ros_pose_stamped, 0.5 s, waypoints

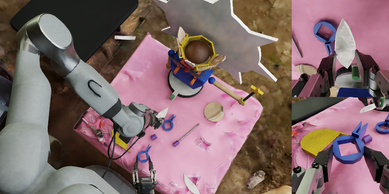R 209 56 63, 69 64 -33, 65 -75 -10, 46. L 381 109 70, 45 -15 -88, 6 99 -13, 28. Camera 158 -1 1275, 20 16 -97, 64 -77 0
right_pose: {position: {x: 0.2093, y: 0.0561, z: 0.0625}, orientation: {x: -0.774, y: -0.256, z: -0.527, w: 0.240}}
right_gripper: {position: 0.0460}
left_pose: {position: {x: 0.3813, y: 0.1087, z: 0.0696}, orientation: {x: 0.015, y: 0.970, z: -0.072, w: 0.231}}
left_gripper: {position: 0.0276}

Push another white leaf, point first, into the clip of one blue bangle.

right_pose: {position: {x: 0.2568, y: 0.0300, z: 0.1158}, orientation: {x: -0.771, y: -0.117, z: -0.502, w: 0.375}}
right_gripper: {position: 0.0000}
left_pose: {position: {x: 0.4261, y: 0.0337, z: 0.1392}, orientation: {x: -0.069, y: 0.958, z: -0.210, w: 0.182}}
left_gripper: {position: 0.0000}
